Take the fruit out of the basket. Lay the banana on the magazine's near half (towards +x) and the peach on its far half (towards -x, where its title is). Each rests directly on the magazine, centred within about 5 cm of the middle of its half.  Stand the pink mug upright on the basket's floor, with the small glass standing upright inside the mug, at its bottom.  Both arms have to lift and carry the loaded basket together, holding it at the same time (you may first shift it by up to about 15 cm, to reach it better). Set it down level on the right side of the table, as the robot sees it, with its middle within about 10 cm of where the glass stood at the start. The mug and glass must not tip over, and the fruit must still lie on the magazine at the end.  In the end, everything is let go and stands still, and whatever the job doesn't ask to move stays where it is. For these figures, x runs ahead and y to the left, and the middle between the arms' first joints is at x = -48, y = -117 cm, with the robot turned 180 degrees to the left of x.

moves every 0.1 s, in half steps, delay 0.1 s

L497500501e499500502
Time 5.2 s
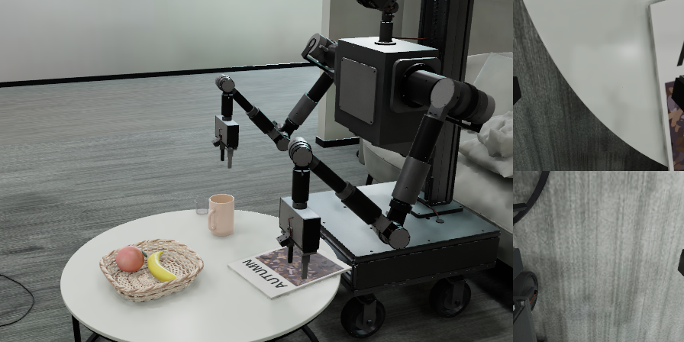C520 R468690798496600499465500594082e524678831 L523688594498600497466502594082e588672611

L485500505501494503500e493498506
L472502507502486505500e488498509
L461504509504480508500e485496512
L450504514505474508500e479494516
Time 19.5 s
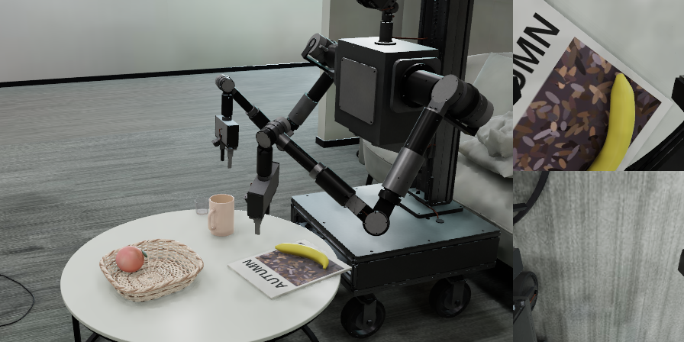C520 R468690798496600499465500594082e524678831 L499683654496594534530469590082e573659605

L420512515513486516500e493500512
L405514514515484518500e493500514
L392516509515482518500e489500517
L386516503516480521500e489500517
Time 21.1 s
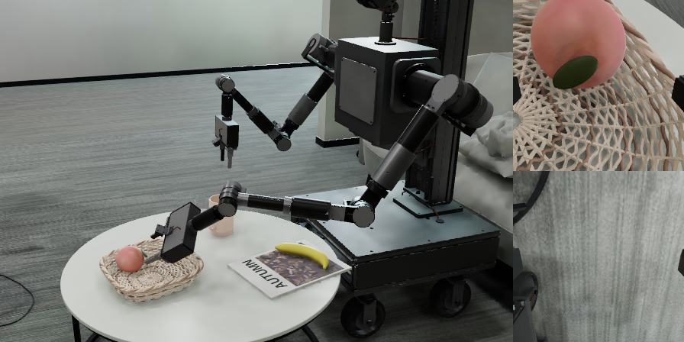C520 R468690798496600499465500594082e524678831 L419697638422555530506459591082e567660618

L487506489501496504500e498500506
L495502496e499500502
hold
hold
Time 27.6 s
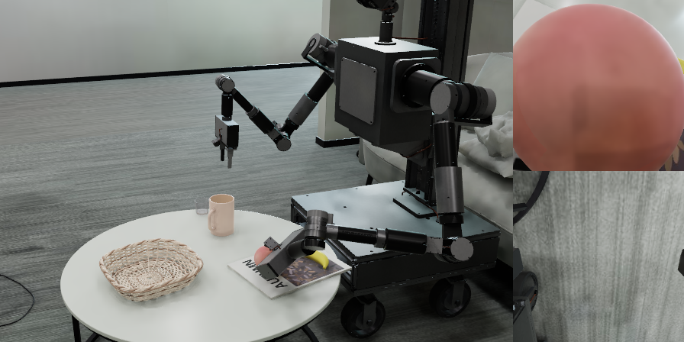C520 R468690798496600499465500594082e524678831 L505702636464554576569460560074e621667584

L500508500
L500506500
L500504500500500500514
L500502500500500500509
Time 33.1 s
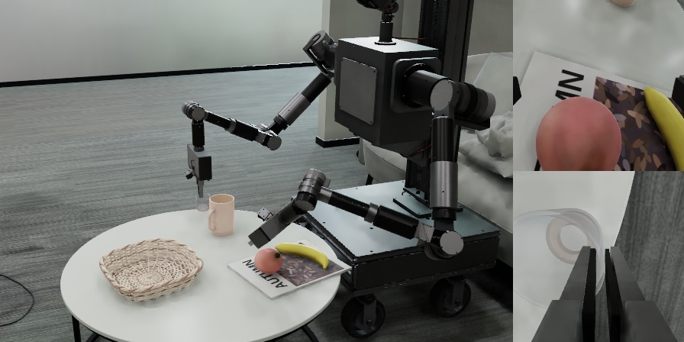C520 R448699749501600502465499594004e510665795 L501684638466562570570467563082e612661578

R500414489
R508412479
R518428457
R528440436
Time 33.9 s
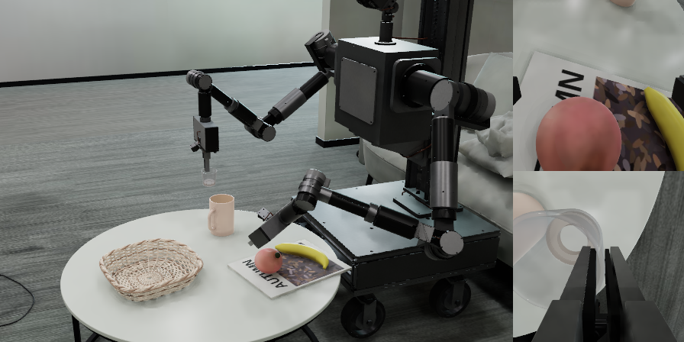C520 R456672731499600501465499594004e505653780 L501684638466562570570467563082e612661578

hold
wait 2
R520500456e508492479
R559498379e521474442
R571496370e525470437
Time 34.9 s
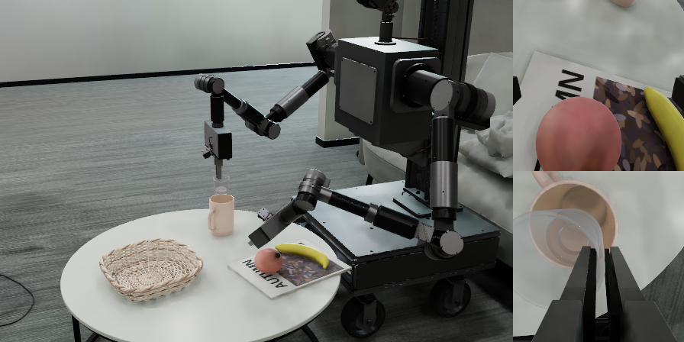C520 R467672712500600501465499594004e509648770 L501684638466562570570467563082e612661578

hold
R503512499498502499497
R503522497
R503528497
R503528497
R503528497
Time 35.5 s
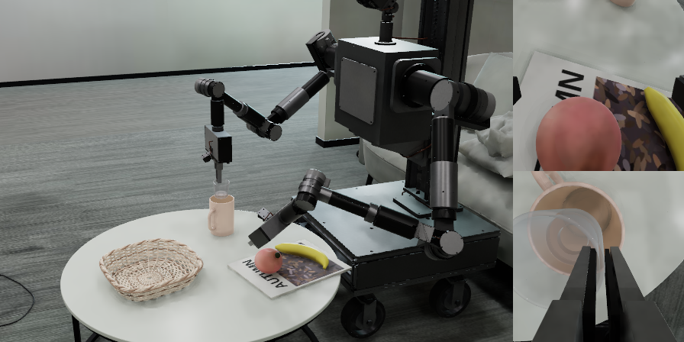C520 R467676711500600500466500594004e510650771 L501684638466562570570467563082e612661578

R504528495e496514518
R504528495e495512519
R499518502
R502518501
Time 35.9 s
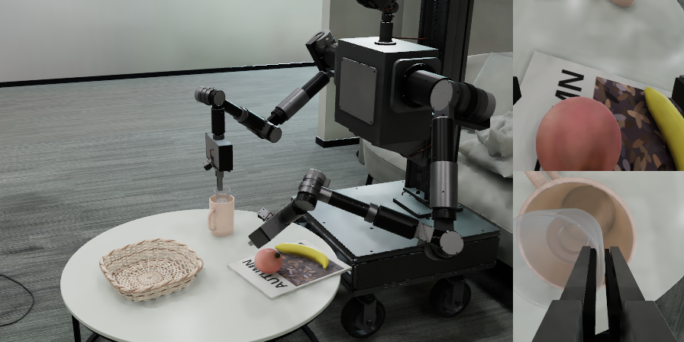C520 R467682710500600500466500594004e511652773 L501684638466562570570467563082e612661578

R500524500
R500528500
R500528500e498512518
R502528501e495512519
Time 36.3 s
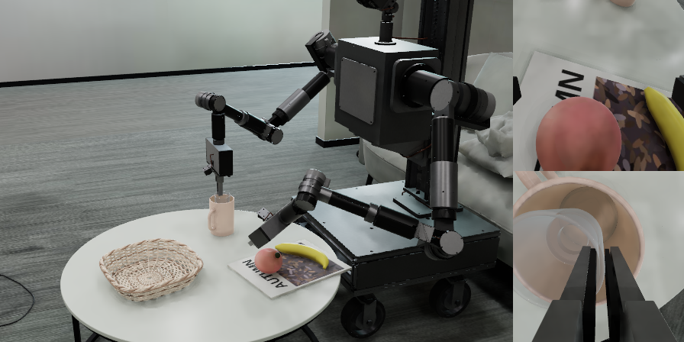C520 R468687710500600500466500594004e511654774 L501684638466562570570467563082e612661578

R499528504
R499530502
R500528500
R502528501
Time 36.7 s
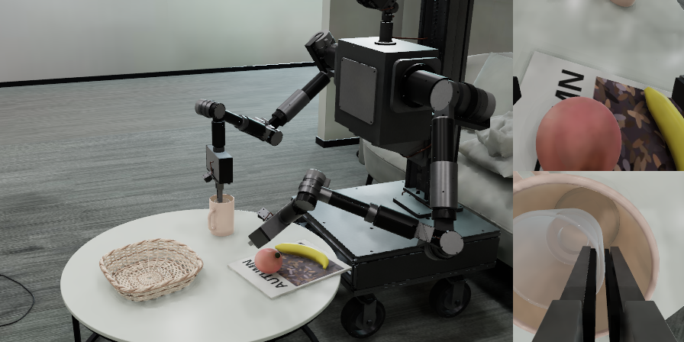C520 R467693710500600500466500594004e512656777 L501684638466562570570467563082e612661578

R501528503
R501530503e498512518
R500528500e496510518
R497528501
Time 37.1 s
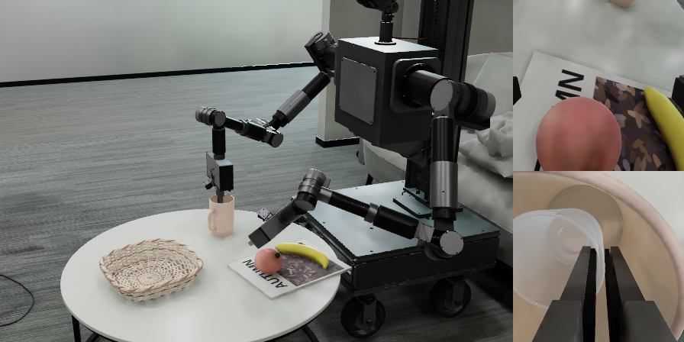C520 R467699710500600500466500594004e512658779 L501684638466562570570467563082e612661578

R502528501
R501518503
R499508502
R500508500
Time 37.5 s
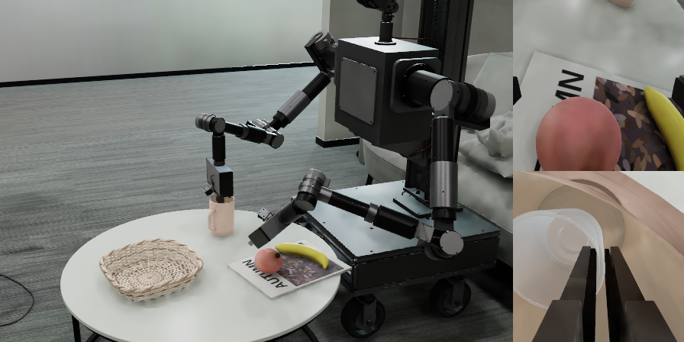C520 R467703710500600500466500594004e512659780 L501684638466562570570467563082e612661578

R500508500e491502512
R500508500e491502514
R500504500499500502514
R501500498499500502507
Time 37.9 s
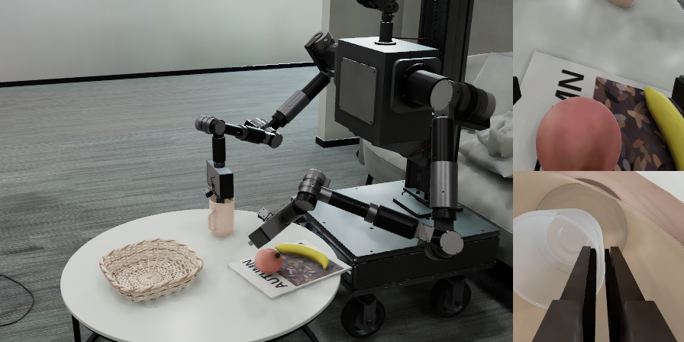C520 R467704710500600500466500594013e511659781 L501684638466562570570467563082e612661578

R501472498
R500444500
R499416497
R499402497
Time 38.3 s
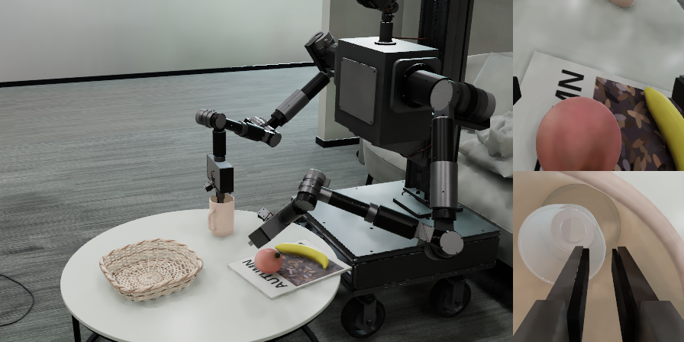C520 R468695711500600501466499594011e509656780 L501684638466562570570467563082e612661578

R480406514494502504539
R466410530489502507539
R451426548486504510514
R437438560485504512500
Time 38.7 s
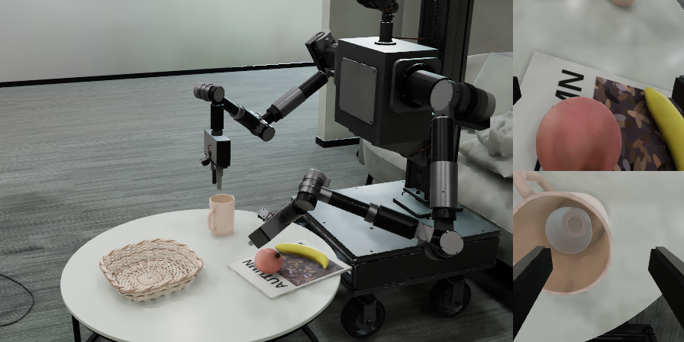C520 R462675716495600493467505594050e503652783 L501684638466562570570467563082e612661578

R433444567483506511500
R435442566483506511500
R437444566485506512500
R435442568483506513500
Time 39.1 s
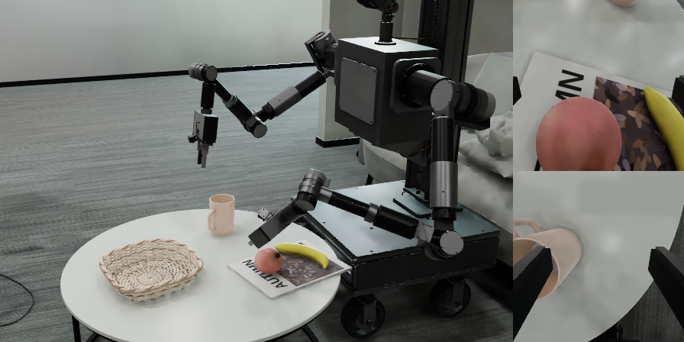C520 R448663729487597482470514594050e496652793 L501684638466562570570467563082e612661578

R435442568483504511500
R435444566483504511500
R435444566483506511500e485494535
R436442570483506511500e484492532
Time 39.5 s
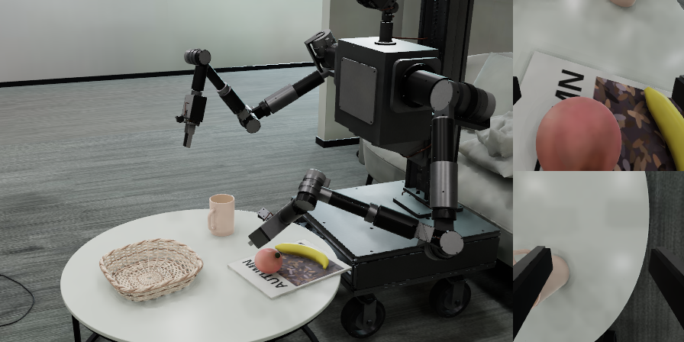C520 R434651743478593470471523593050e491650804 L501684638466562570570467563082e612661578

R437442566483506511500
R437442566483506511500
R462466539489504507500
R492494510
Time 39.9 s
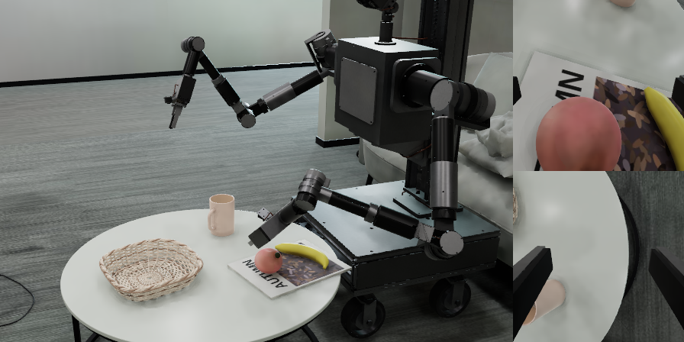C520 R423640756470587461473532591050e488648810 L501684638466562570570467563082e612661578

hold
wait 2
L497504509e493504506
L487516536497502497500e472512524
L478528573493506491500e441520544
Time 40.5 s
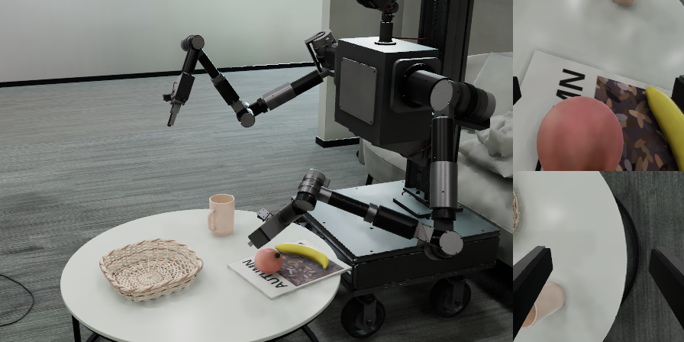C520 R423640756470587461473532591050e488648810 L500686641467564569570467563082e608662581

L465532607488510487500e412522566
L458526632483512487500e394518585
L452512653477512492500e382510602
L449492662474512497500e378496613
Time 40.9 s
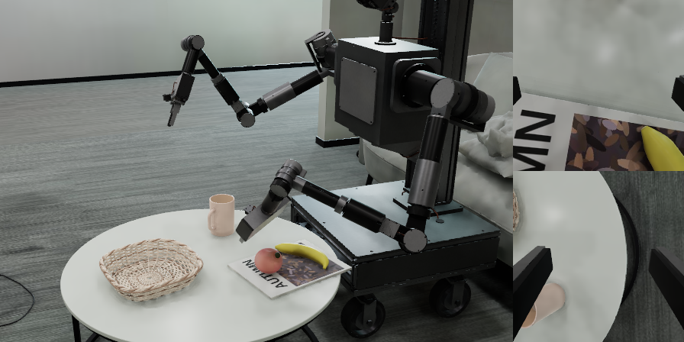C520 R423640756470587461473532591050e488648810 L492693667478576562571469563082e589664597

L450472661469510504500e379480620
L452452653469508510500e390468621
L458440638470506512500e405460614
L464434617475502516500e423458600
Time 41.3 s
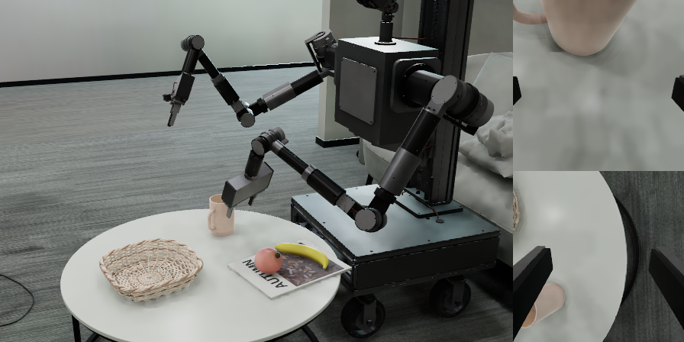C520 R423640756470587461473532591050e488648810 L482686697477587543575488565082e567660620

L475442587482502515500e448464572
L489464553490502509500e471476545
L496484522e489492517
L499496504
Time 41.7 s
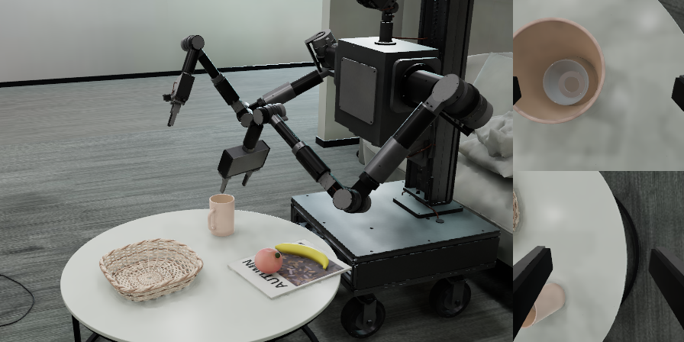C520 R423640756470587461473532591050e488648810 L478678710471589535576499565082e558655632

hold
hold
hold
L499512504500500500460
L500524506500500500460
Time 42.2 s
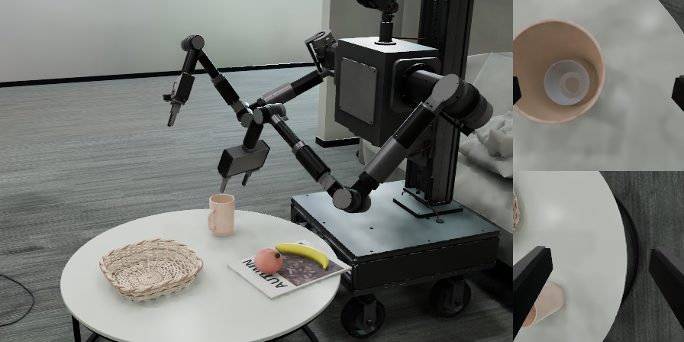C520 R423640756470587461473532591050e488648810 L478678709471589535576500565057e558655632

L500526506498500499469
L499528508498500499480
L497528508500500500493
L498528506
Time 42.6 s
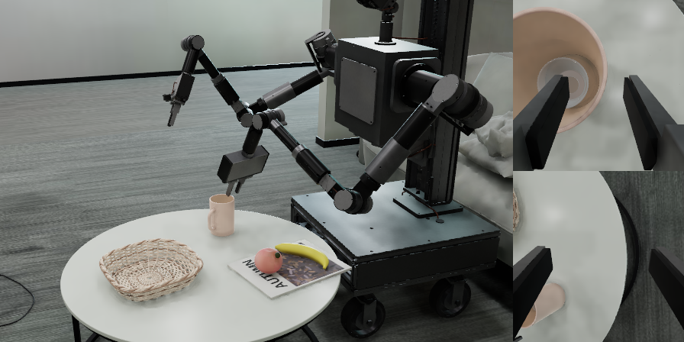C520 R423640756470587461473532591050e488648810 L477684711471589534576500565028e559656633

L501520504
L497518508
L492522510
L492526510
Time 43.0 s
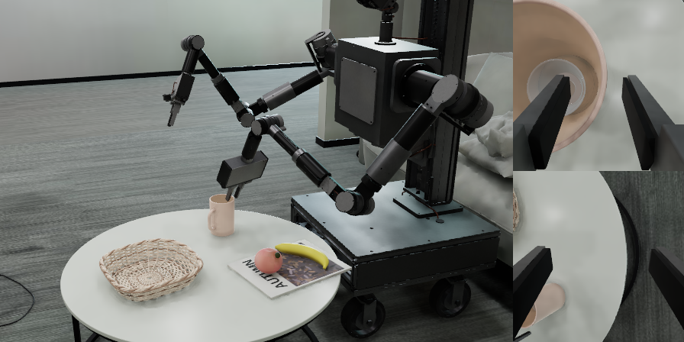C520 R423640756470587461473532591050e488648810 L476689712471589534576500565027e560658634

L495518507
L499510504
L499508504
L499508504
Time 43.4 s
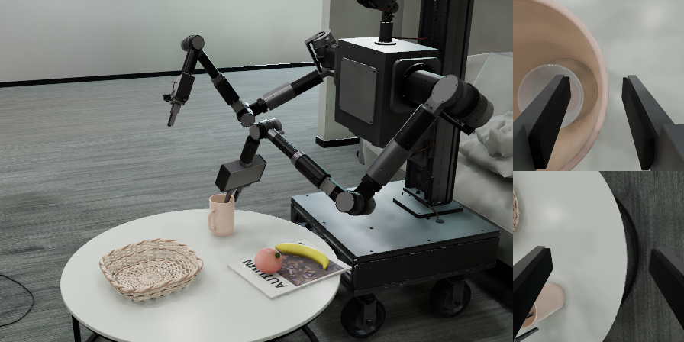C520 R423640756470587461473532591050e488648810 L476692713471589534576500565027e561658635

L499504502500500500473
L500502500500500500473
L500500500500500500495
L500500500500500500495
